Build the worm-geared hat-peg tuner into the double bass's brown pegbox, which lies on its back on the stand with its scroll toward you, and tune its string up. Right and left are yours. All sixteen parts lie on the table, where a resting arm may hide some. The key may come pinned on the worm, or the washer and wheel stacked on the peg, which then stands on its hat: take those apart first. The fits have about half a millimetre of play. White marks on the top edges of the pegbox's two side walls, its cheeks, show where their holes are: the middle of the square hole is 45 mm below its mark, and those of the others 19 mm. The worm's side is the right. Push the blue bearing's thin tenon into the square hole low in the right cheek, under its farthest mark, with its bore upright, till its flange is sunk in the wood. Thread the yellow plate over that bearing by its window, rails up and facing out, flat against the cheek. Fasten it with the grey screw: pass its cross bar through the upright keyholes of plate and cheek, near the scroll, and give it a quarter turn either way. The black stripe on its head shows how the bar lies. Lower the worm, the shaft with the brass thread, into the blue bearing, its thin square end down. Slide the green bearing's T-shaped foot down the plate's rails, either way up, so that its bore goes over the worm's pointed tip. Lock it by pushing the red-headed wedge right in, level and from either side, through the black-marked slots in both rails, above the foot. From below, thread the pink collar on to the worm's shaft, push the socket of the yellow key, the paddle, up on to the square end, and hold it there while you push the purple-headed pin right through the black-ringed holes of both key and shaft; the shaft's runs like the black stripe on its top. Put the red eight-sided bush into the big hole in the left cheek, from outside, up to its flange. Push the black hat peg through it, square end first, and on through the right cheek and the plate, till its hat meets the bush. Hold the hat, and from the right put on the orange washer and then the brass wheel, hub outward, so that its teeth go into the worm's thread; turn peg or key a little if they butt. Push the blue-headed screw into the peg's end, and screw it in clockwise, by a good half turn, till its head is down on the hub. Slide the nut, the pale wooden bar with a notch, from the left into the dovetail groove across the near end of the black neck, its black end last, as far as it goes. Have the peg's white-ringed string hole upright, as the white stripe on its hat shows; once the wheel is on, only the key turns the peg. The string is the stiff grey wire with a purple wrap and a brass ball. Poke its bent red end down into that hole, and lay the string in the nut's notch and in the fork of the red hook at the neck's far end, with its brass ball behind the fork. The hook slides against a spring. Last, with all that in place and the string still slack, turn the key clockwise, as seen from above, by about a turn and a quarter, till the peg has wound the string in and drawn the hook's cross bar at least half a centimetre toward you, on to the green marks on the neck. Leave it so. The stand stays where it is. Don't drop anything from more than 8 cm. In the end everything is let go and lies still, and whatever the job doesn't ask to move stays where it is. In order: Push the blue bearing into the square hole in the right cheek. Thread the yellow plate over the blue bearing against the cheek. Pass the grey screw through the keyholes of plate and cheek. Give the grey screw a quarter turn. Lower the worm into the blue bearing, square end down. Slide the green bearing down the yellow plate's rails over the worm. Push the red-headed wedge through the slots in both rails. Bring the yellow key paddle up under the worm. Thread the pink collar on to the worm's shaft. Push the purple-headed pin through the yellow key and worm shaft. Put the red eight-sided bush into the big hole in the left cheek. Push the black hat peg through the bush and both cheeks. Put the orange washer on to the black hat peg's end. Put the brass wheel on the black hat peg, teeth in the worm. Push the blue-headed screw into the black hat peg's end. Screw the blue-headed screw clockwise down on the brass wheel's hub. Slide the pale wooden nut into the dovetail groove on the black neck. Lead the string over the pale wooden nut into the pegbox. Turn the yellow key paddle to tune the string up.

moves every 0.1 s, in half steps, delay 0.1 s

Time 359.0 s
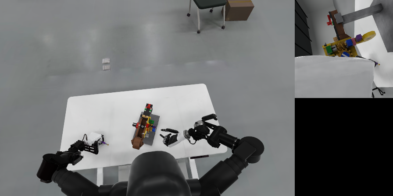C560 R514753333427516566492595469041e603688288 L407806331531594485544500590009e381702275

hold
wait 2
R507492500514496498500 L498466499500496497495
R513484502527492492500 L494434501500492493495
R515476503536490491500 L487420505502474480495
R514472505541490490500 L488422504501458464495
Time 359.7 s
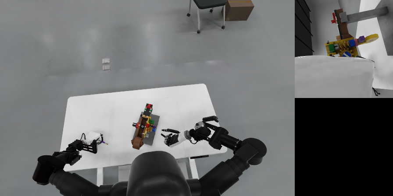C560 R515751333425510565497598481041e605687286 L407798331537592486539499592009e379698271

R514470505546488491500 L499432494497452456495
R512470504550486491500 L506438492492450455495
R508472503550486491500 L514442490488450455495
R506476502549486493500 L517444493485450455495
R503476502551486494500 L520450492481452455495
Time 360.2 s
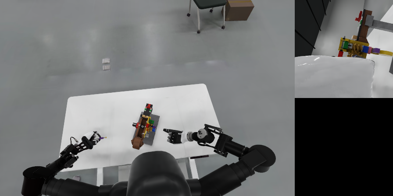C560 R518745334418492556505598521041e608684279 L409782331570572504499496600009e375692260

R502480501549484493500 L525450493478454455495
R500482500548482495500 L526450494475458456495
R499482502549484496500 L530448496476460454495
R497484500548482497500 L531450497472460453495
R494486498547480496500 L535452495469464454495
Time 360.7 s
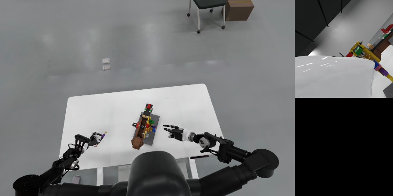C560 R517737335408473530502572569041e610685274 L418767330589536528460530587009e375686250

R496488502547480496496 L538450498467468453495
R492486501547478496500 L538452498466470451495
R490488503545478495500 L540452499466472451495
R488488504544476497500 L541454497465474453495
R487488505544474497495 L543456498463476452495
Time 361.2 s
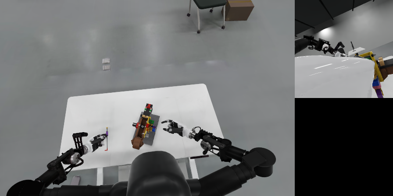C560 R515732335404471497486534593041e609687276 L428755330587507549462573557009e375684246

R485490504545472495495 L544456497463478449495
R482488505545472495500 L547458496464482447495
R479488505543470494500 L547460499464484447495
R477488505542468493500 L548462497462486446495
R474484506542468493500 L551462497462488446495
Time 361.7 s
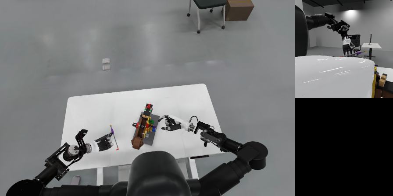C560 R511729336409485461461495592037e606690284 L439744330574487566498598521009e375684247

R469484505541468490493 L553464498463492445495
R467484506542466488493 L556466498464492443495
R462482505540464484495 L557470496465494441495
R457484506539464483500 L559472493465496441495
R452482505537466482500e459504544 L562474492465496441495
